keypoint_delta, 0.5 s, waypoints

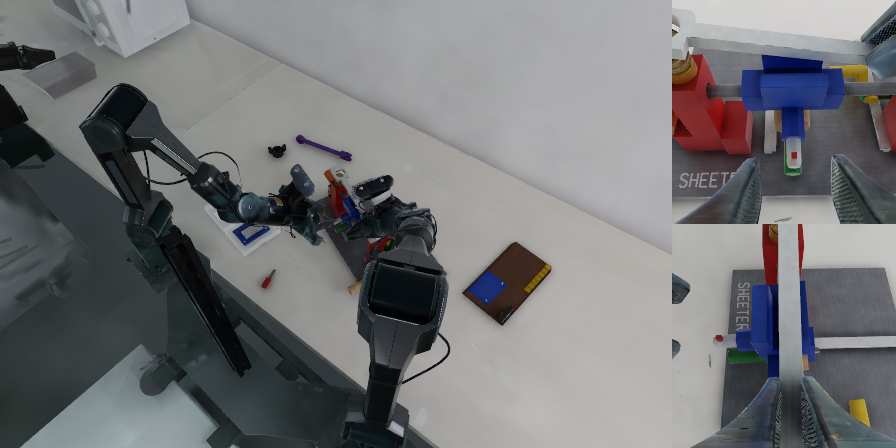R 69 781 579, -31 71 63, 89 -2 45, 12. L -28 793 593, 70 61 37, 49 -2 -87, 39. Camera 907, 0 81 58, 100 0 0

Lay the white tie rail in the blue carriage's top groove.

R499500503512508495492508485 L500501500502499497497500504
